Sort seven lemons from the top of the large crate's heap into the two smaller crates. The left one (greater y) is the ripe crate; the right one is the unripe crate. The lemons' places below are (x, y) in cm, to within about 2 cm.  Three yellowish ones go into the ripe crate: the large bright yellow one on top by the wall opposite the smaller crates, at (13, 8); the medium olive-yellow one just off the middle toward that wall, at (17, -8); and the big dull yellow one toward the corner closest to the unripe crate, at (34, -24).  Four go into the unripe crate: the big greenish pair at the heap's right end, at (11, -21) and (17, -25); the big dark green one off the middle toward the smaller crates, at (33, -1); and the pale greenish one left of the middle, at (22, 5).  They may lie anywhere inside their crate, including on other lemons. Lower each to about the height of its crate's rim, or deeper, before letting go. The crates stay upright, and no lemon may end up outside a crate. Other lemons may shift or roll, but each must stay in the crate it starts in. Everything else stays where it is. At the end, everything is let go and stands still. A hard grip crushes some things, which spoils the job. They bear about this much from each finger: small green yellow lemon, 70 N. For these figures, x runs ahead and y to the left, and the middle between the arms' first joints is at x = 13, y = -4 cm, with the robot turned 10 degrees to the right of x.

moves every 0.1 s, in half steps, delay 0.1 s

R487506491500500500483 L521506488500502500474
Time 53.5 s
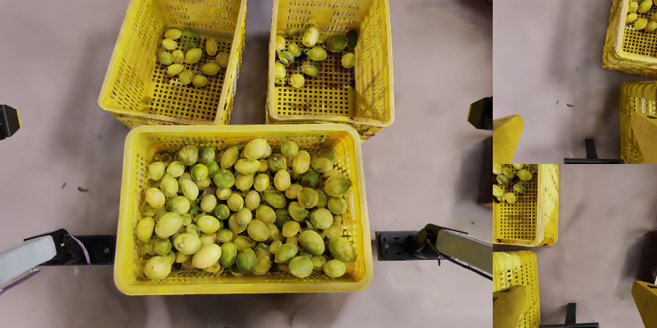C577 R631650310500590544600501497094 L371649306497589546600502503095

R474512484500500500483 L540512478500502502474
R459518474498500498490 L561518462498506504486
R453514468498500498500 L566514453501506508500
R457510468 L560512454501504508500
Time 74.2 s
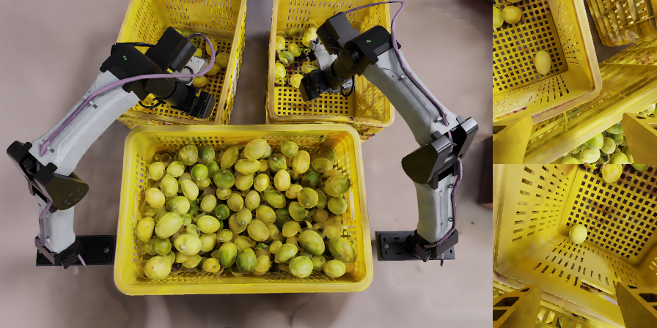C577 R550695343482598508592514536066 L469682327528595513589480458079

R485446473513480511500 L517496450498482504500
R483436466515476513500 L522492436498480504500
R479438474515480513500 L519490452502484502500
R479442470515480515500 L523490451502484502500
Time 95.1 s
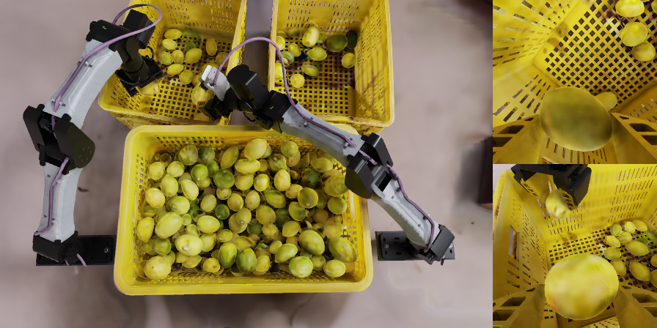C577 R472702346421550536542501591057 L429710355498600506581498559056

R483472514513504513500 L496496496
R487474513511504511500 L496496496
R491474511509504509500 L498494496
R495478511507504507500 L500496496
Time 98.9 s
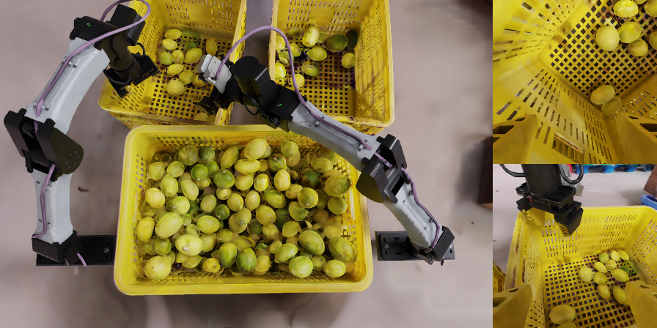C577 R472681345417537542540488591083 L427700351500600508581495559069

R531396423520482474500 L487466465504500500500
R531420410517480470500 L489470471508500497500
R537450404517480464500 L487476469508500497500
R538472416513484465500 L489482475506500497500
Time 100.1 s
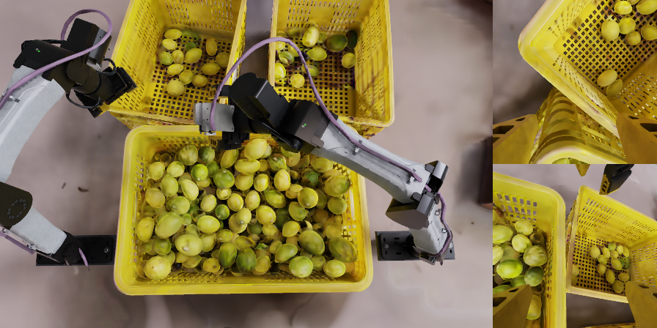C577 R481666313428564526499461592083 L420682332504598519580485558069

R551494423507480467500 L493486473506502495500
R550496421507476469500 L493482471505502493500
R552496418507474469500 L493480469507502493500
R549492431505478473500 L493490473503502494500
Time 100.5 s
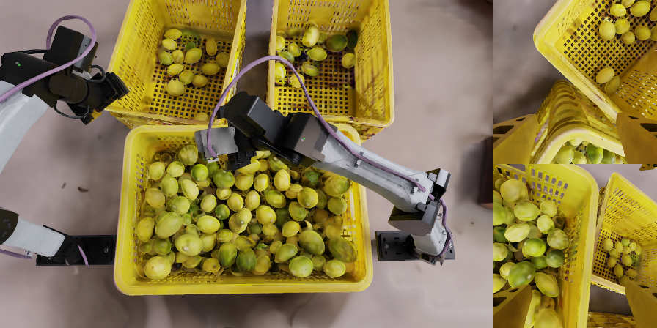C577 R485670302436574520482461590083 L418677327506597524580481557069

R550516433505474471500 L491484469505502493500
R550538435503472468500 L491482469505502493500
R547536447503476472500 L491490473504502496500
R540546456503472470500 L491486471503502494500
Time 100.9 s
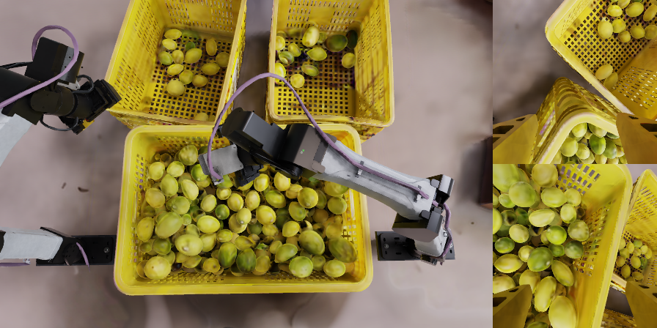C577 R488674293444582514466462586083 L416672320508595529580476555069

R533556465503468470500 L489486467503502494500
R529552473501472474500 L491492471
R522576478497474472500 L491492475502500496500
R518590476495478472500 L492496479
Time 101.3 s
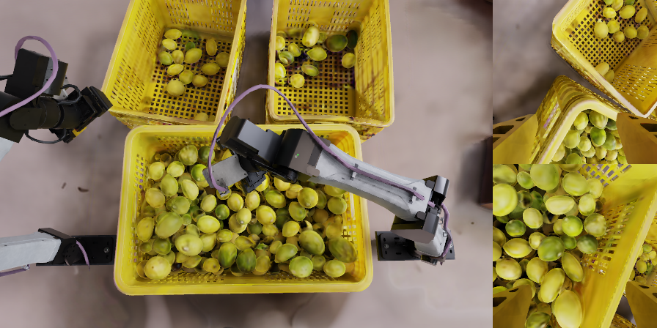C577 R491680290451586510452463580083 L414668315511593534579471554069

R518596476493478473500 L492504479
R518588476491482475500 L494504482496500498500
R516560476492486483500 L497508488
R514550477491490487500 L497510490494500499500
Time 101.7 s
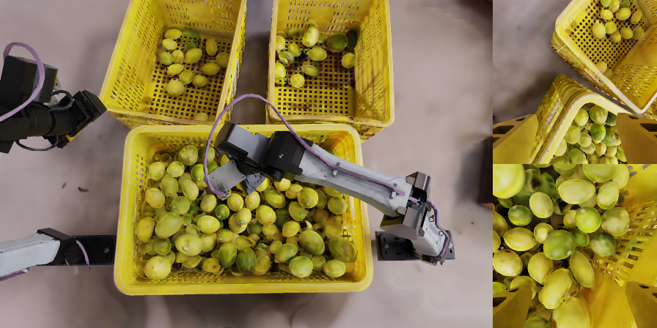C577 R491691290458591507443468575083 L412665311512593536579469553069

R512544477491492489500 L497510492494500499500
R508544479491494491500 L497510492492500499500
R508546479491494489500 L497510492492500499500
R510546477491496489500 L497510494494500499500
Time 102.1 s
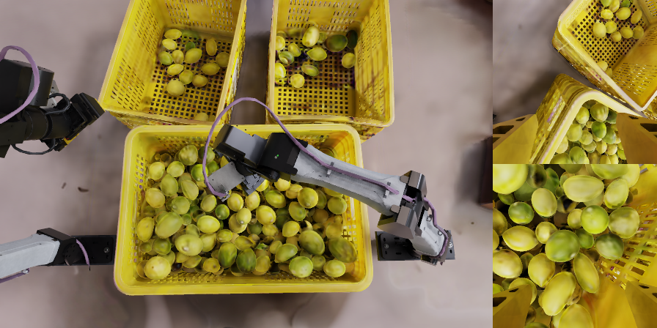C577 R491695290459591505441469574083 L412664310512592536579469553069

R510544477493496489500 L500508496
R512540477493496489500 L500508496
R510540479493496491500 L500510496494500499500
R512538479493496489500 L500512496492500499500
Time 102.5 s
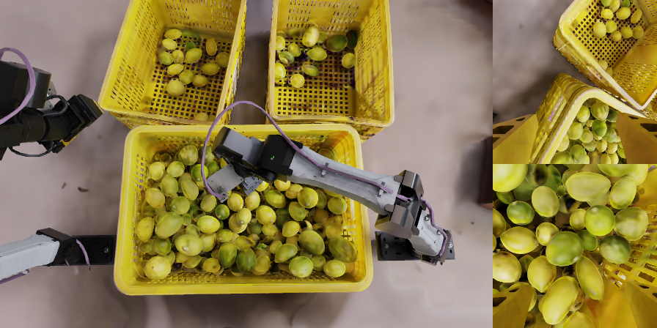C577 R490698289460592505440470574083 L411663309512592536579469553069

R514534481491498489500 L500512498492500499500
R514528481493498489500 L500512500494500499500
R514522481493496491500 L500512502
R514518481493496491500 L502512504
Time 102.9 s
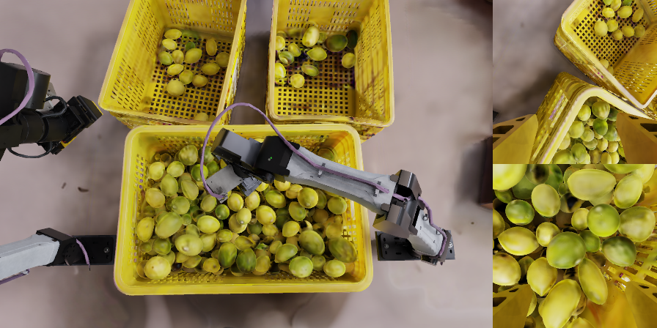C577 R490701289461592504440471574083 L411663308512593536579469553069

R516518480493498491500 L502512504
R516518480493498491500 L502512504
R515518485493498493500 L502512504
R511512489495498494500 L502512504
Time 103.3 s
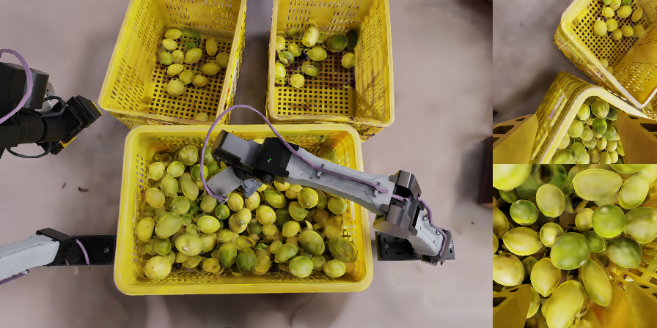C577 R491702288463593503438473574083 L411663308513593535578468554069

R506506495 L502510504
L500506504
hold
hold
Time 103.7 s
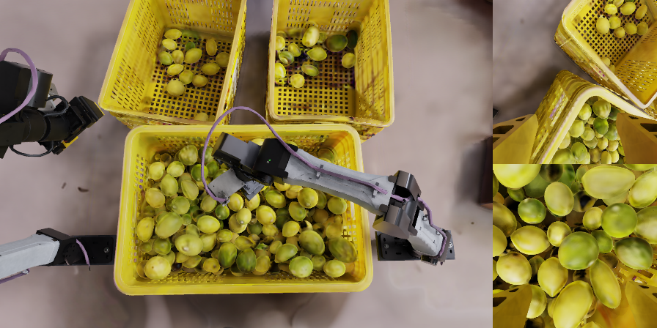C577 R492703287464593501438476574083 L411665308513593533578470554069

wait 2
R488524503
R476550502
R468566503
R466566503
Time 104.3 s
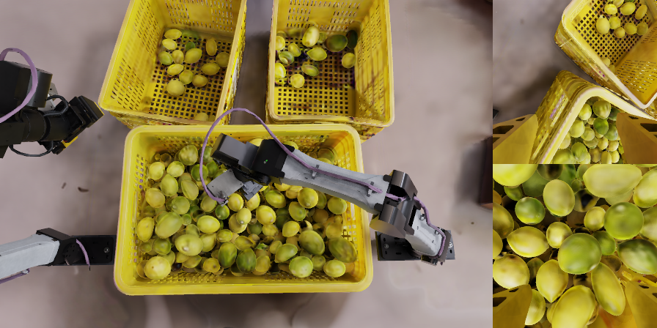C577 R491706287465594501437476574083 L411665308513593533579470554069

R468548503503500506500
R471526507503502510500
R473514509505502510500
R477514506503502508500
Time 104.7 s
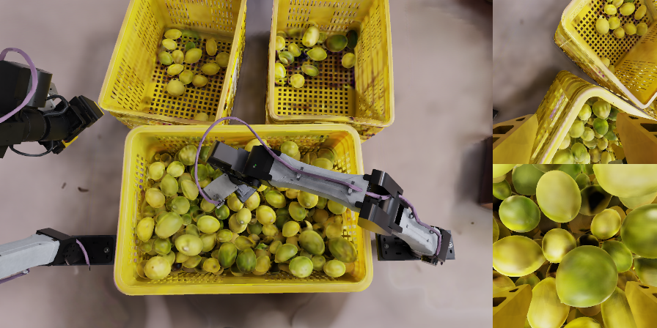C577 R488717286466594500436477574083 L411665308513593534579470554069

R480520504
R482518504
R482514504
R480506506503504506500
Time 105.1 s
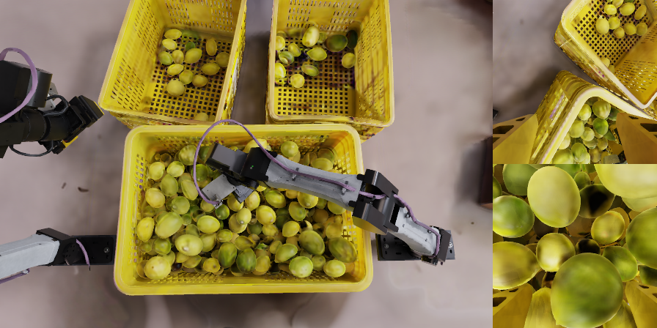C577 R487722286466594500436477573083 L411665308513593534579470554069

R478502506503504508500
R478498506503504508500
R482494506503504506500
R484492506503504506500
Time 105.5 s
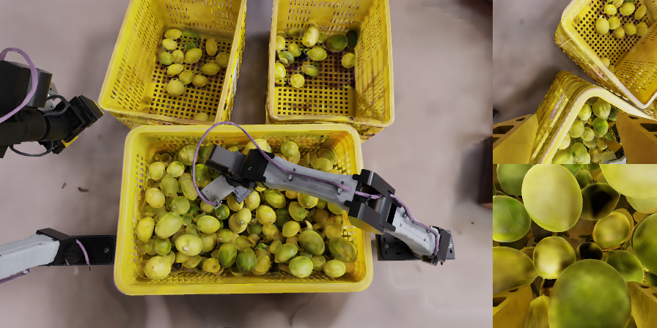C577 R486724286466594500436477573083 L411665308513593534579470554069

R486490505503504506500
R486490505503504506500
R486490505503504506500
R488490505502504504500
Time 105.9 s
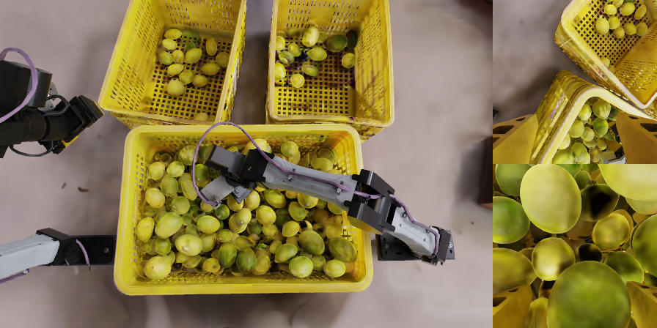C577 R485724286465594500436476573083 L411665308513593534579470554069

R490490505
R493492507
R496494504
R498498504
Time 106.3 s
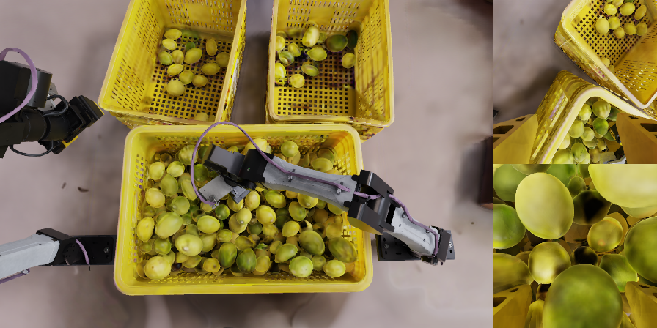C577 R484723286464593500437475574083 L411665308513593534579470554069

R500498504
hold
hold
hold
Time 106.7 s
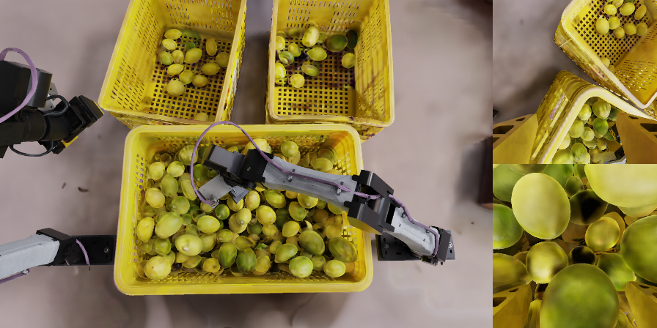C577 R484723287464593501438475574083 L411665308513593534579470554069

hold
R500500500500500500494
R500500500500500500494
R500500500500500500488
R500500500500500500488
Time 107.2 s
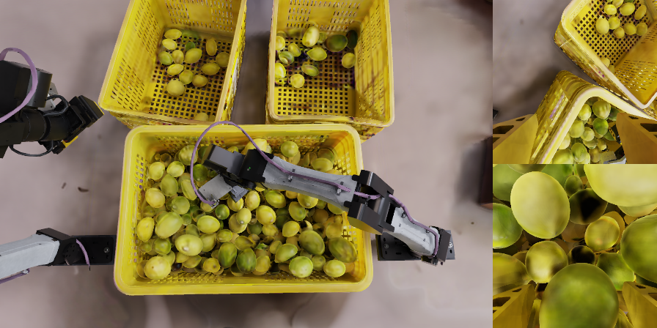C577 R484723287464593502438475574076 L411665308513593534579470554069

R500500500500500500488
R500500500500500500488
R500500500500500500488
R500500500500500500488
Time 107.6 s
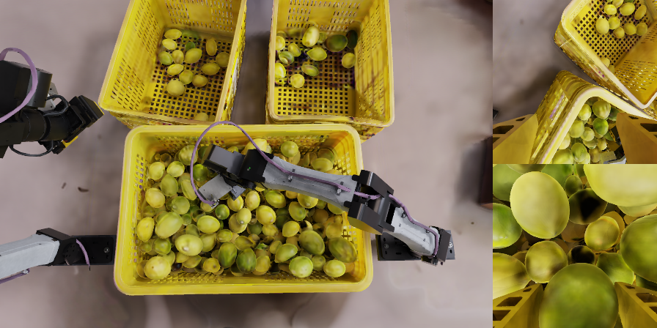C577 R484723287464593502438475574062 L411665308513593534579470554069

R500500500500500500488
R500500500500500500494
R500500500500500500494
R500500500500500500494
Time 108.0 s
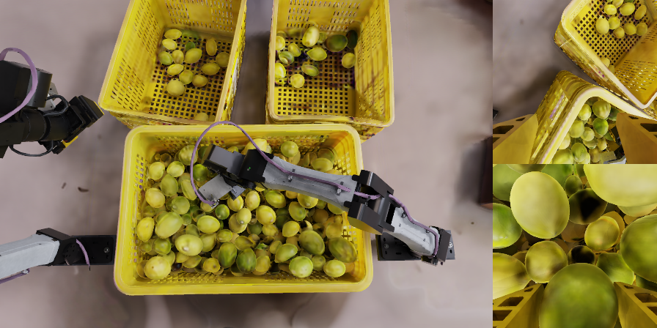C577 R484723287464593502438475574061 L411665308513593534579470554069

R500500500500500500504
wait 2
R510476497
R520454494500500502500
R531410493500500504500
R541368492501500506500
R543326504499502512500
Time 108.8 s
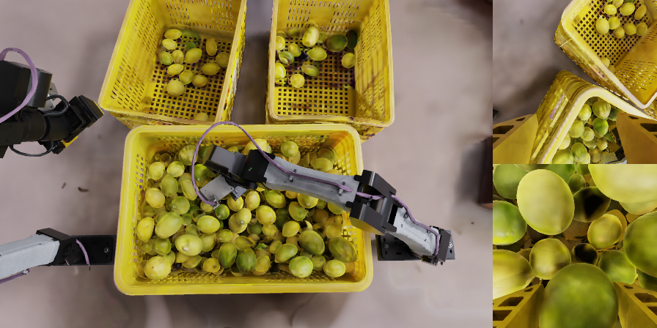C577 R485723287464593502438475574061 L411665308513593534579470554069

R527346509502502516500
R523342514500504518500
R527344529494512521500
R536334541486520523500
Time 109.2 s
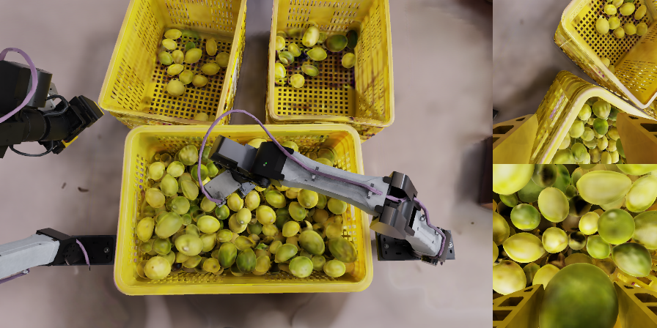C577 R490703287462593502439473575061 L411665308513593534579470554069

R531358531488516521500
R538374534488514523500
R542398536488512523500
R548410541486514521500
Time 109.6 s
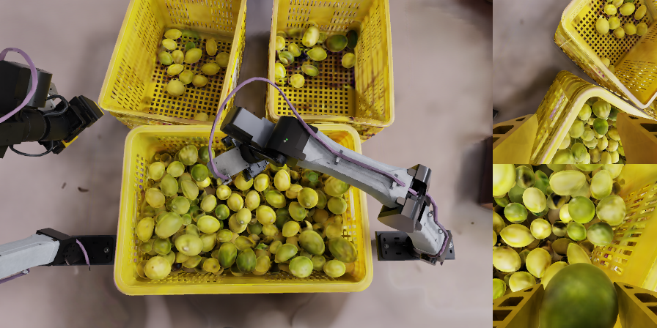C577 R494689296457590503450473582061 L411665308513593534579470554069

R539422528488510519500
R544430540490510521500
R546436544488510521500
R551434551488510525500
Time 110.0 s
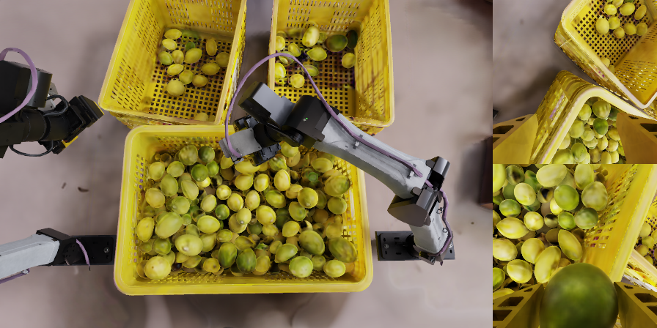C577 R501684304453588501457476587061 L411665308513593534579470554069

R536434541492508525500
R540436542492508525500
R539436544495508527500
R541440550493508527500
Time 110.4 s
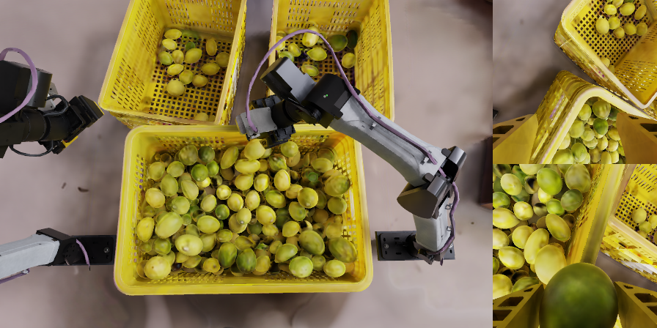C577 R509683314449586500466480592061 L411665308513593534579470554069

R532440537494504525500
R537442545495506527500
R537446547495506527500
R542448554495506527500
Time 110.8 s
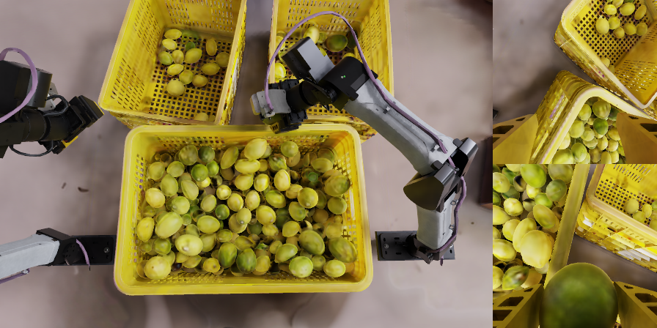C577 R516682323445583500475484595061 L411665308513593534579470554069

R530452539496502524500
R533460545496502522500
R531466549494502523500
R536474557492504523500
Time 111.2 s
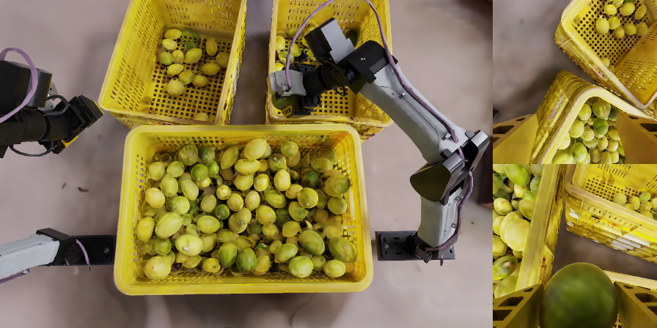C577 R524680333440580501483486598061 L411665308513593534579470554069

R524486540490500519500
R532502541487502515500
R532508543485502515500
R537512549483504516500
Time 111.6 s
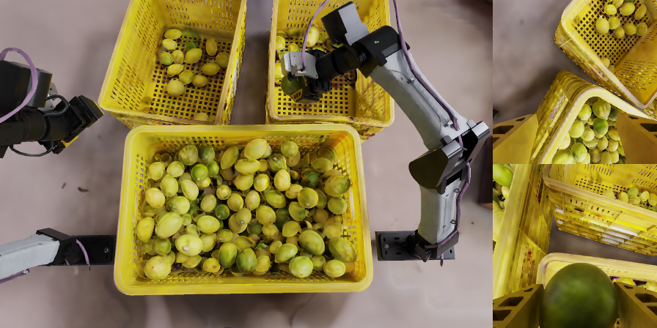C577 R530681343436577501490490599061 L411665308513593534579470554069

R525504534487500515500
R523520526483502514500
R518534516481502514500
R514548519477504514500
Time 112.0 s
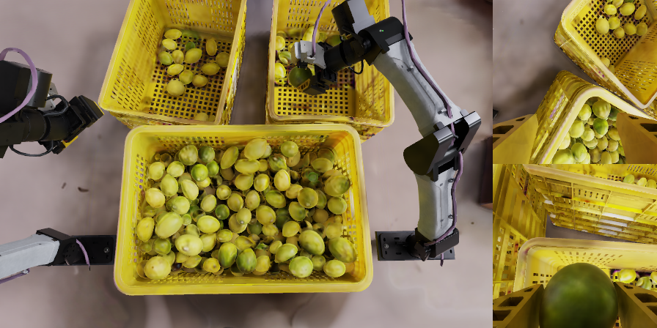C577 R536687350434576499496497600061 L411665308513593534579470554069

R507536511481502514500
R501546508481502512500
R497544508483504512500
R495544509485504512500
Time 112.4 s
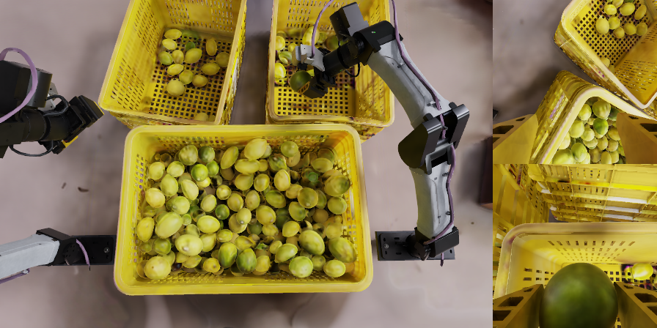C577 R538698352434575493498507600061 L411665308513593534579470554069

R497544508485504510500
R496528502487502509500
R496522498489500509500
R492510499491500509500
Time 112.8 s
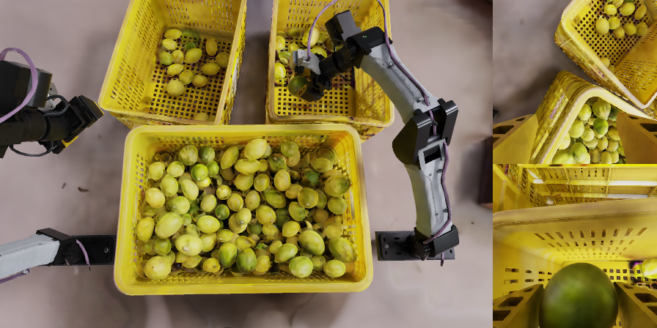C577 R538707353435575490500513599061 L411665308513593534579470554069

R490504501493500511500
R490502501495500511500
R490502499495500511500
R490500499495500509500
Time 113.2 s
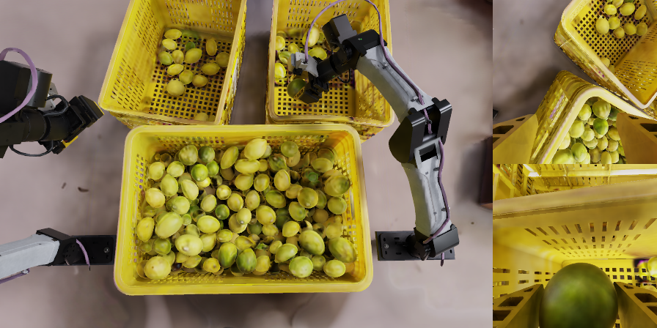C577 R538711354435576489501516599061 L411665308513593534579470554069

R492504499493500509500
R494506499493500509500
R494502499495498509500
R494490499497498508500
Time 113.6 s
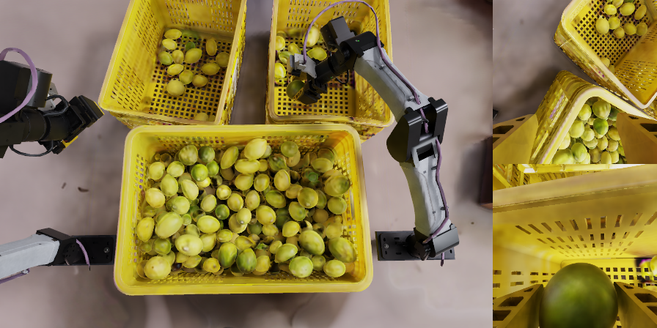C577 R538715354436576488502517598061 L411665308513593534579470554069

R494484499497498510500
R496482496497498510500
R495482494497498508500
R495482494497498508500
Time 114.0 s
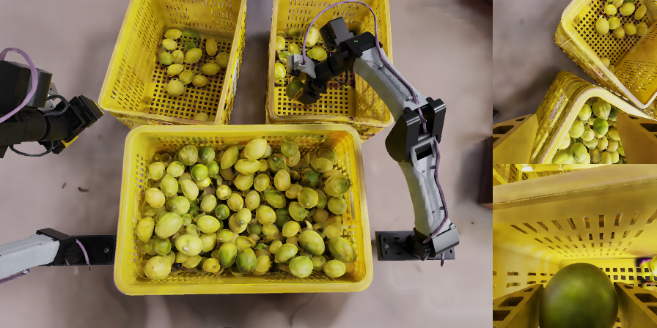C577 R538715355436576488502517599061 L411665308513593534579470554069

R495482494497498508500
R496482496497500508500
R498486496497500508500
R498488498
R498490498
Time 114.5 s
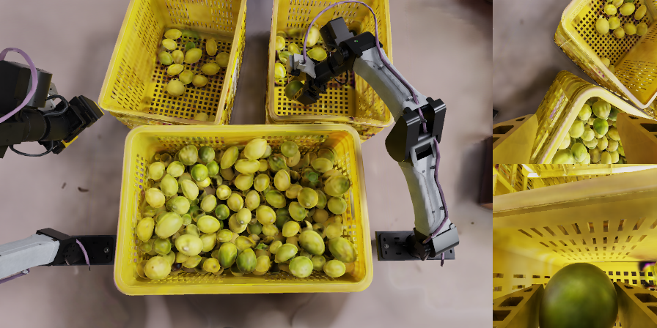C577 R537714354433573486501519598061 L411665308513593534579470554069

R500494498
R502496500
R502496500
R502494502
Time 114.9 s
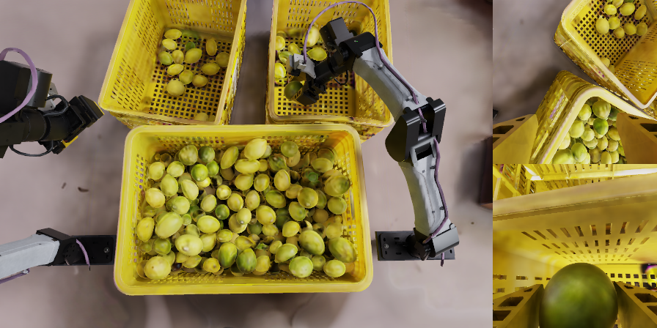C577 R536714353433572485500520598061 L411665308513593534579470554069

R500492502
R500492504
R500492502
R500490502
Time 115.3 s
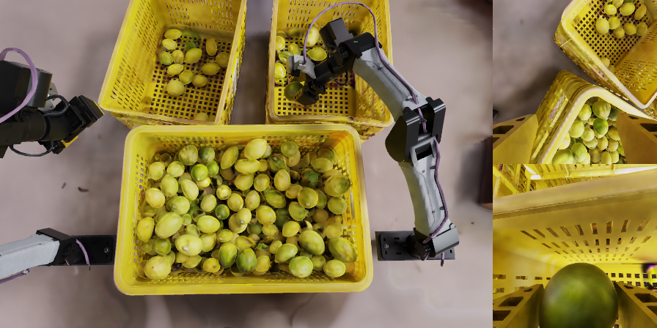C577 R536715353433572485500520598061 L411665308513593534579470554069

R500492502
R500490502
R500490502
R500492502
R500494502
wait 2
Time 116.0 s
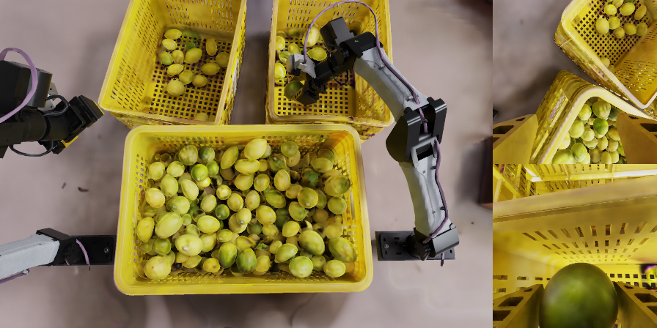C577 R536713353432572486501520598061 L411665308513593534579470554069

hold
R502500502502500498514
R502500502502500498510
R502500502502500498505
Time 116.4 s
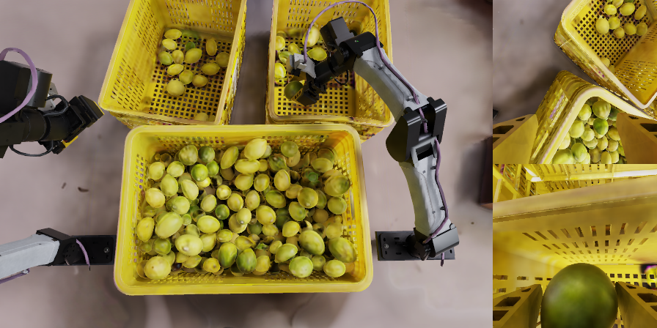C577 R536713353432572486501520598064 L411665308513593534579470554069

hold
R502506500
R502506500
R502506500
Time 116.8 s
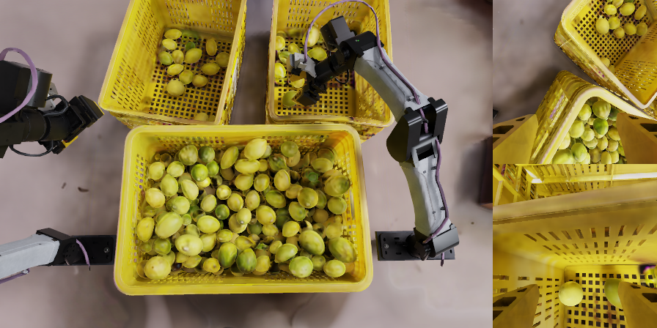C577 R536713353432572486500519598070 L411665308513593534579470554069

R504482500502500500500
R508458499504500502500
R507418487508500503500
R502384480511500505500
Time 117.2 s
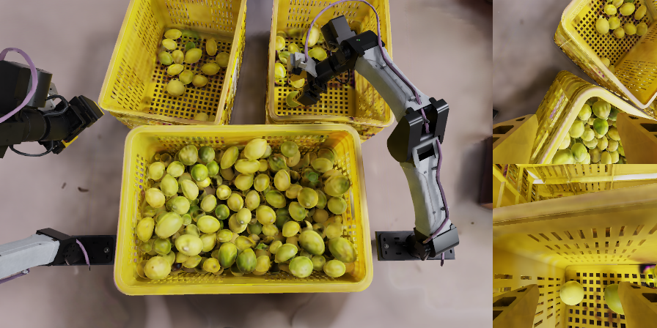C577 R537710353432572487501519598070 L411665308513593534579470554069

R488370457506502503500
R476380438498506500500
R466426423485508493500
R457468414479508488500
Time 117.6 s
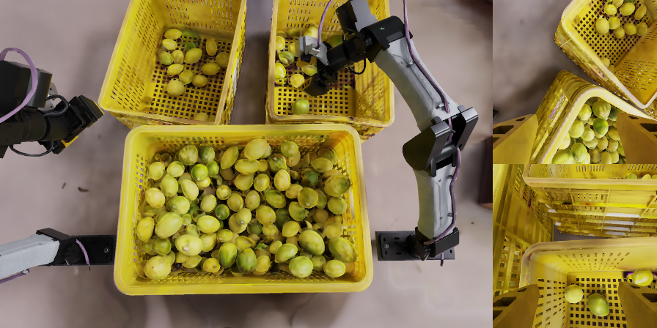C577 R536686349429570494502510599070 L411665308513593534579470554069

R458496416475510486500
R474516442479510486500
R475512448483512488500
R470506445485512487500
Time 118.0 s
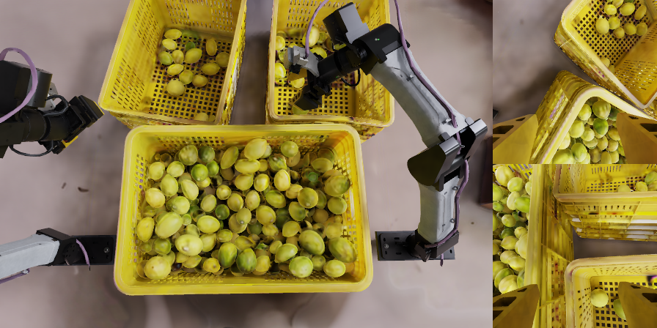C577 R529680336432572489504519598070 L411665308513593534579470554069

R465502433485512487500
R465500447489508491500
R462504445491510491500
R464512445489512489500
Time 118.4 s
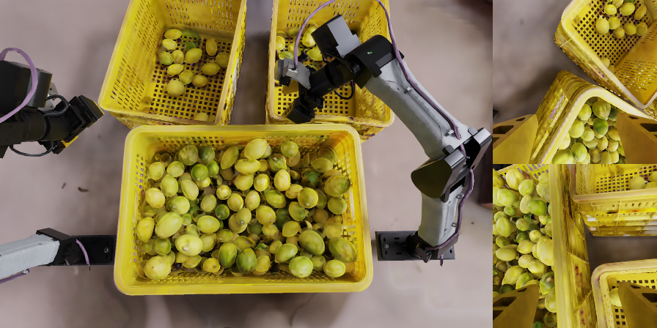C577 R524678326435574486508525597070 L411665308513593534579470554069

R461516433487514487500
R467512451491512491500
R463512447491512491500
R463512447491512491500
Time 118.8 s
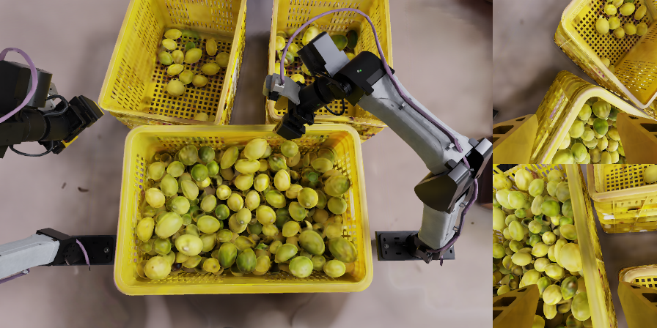C577 R519677315438577484513530595070 L411665308513593534579470554069

R458516438489514489500
R465516451491510491500
R463516447491512491500
R463518447491514489500
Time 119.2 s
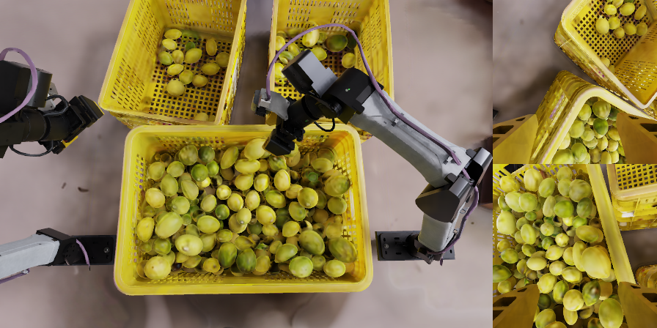C577 R513677305441578482517534593070 L411665308513593534579470554069

R458518436491514487500
R465516451493512491500
R465518447493512491500
R465520447493514489500
